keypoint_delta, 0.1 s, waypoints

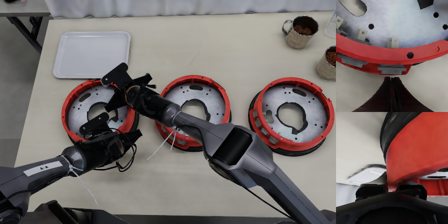R -198 793 414, -46 71 53, -76 0 -65, 11. L -200 792 226, -14 95 28, 86 -3 50, 1. Camera 853, -6 92 39, 100 7 0

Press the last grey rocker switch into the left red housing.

R499508499495504491512505506 L497500505498500498498500498
